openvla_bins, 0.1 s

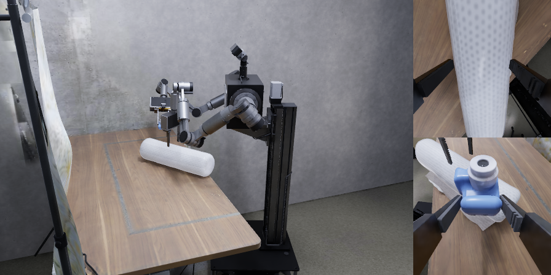R -254 -85 2117, 4 85 -53, -99 -3 -12, 48. L -179 24 1958, -6 90 42, 59 -31 75, 75. Base. Head 0 46. Camera 841, 0 -94 -34

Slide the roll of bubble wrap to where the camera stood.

128 128 129 129 130 125 18 128 128 129 127 126 127 207 128 128 128 128 128
